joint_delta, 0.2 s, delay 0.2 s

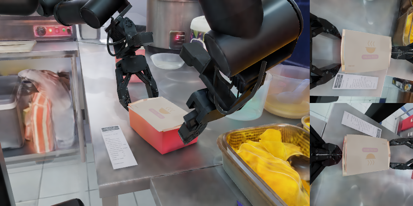R joints 102 -113 -43 -67 -28 -36 36, 288 -386 47, -6 49 -87, 99 11 -1, 0. L joints -20 5 -67 -98 -17 64 -36, 266 -177 38, 6 -49 -87, -99 -12 0, 75. Camera -42 -861 399, 41 81 -41, 90 -44 3

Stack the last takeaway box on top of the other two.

R492504500482504508499500 L479500486500547505531499
